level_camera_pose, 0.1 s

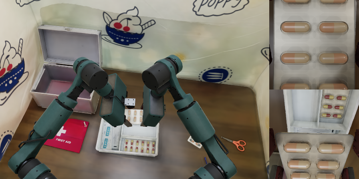R 32 745 418, -24 97 1, -3 1 -100, 58. L -20 750 422, 43 90 -2, -5 0 -100, 63. Camera 924, 0 82 58, 100 0 0
R508686355476597501497501400058 L495687355543590498495500400063

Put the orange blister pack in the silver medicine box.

R508686355476597501497501400052 L495687355543590498495500400050
